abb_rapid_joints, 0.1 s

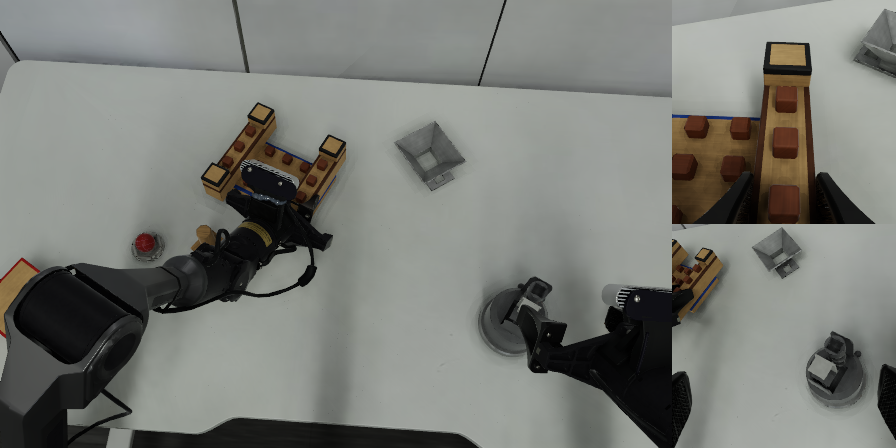R joints 1 47 -43 21 47 -9, 236 -241 272, 68 29 -67, 13 -95 -28, 99. L joints -28 121 -56 -6 -28 2, 453 75 56, 76 -36 -54, -40 -92 4, 31. Camera 28 -14 943, 40 4 -92, 9 -100 0
T_ROB_R: MoveAbsJ [0.8,47.2,-42.6,21.5,47.1,-8.8], vmax, fine, tool0;
T_ROB_R: g_MoveTo 99.1;
T_ROB_L: MoveAbsJ [-28.3,120.7,-55.8,-6.1,-28.2,1.6], vmax, fine, tool0;
T_ROB_L: g_MoveTo 31.2;

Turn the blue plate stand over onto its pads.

T_ROB_R: MoveAbsJ [5.6,50.9,-44.6,27.5,45.6,-10.7], vmax, fine, tool0;
T_ROB_R: g_MoveTo 99.3;
T_ROB_L: MoveAbsJ [-27.4,114.1,-56.7,-9.5,-23.9,-0.1], vmax, fine, tool0;
T_ROB_L: g_MoveTo 0.0;
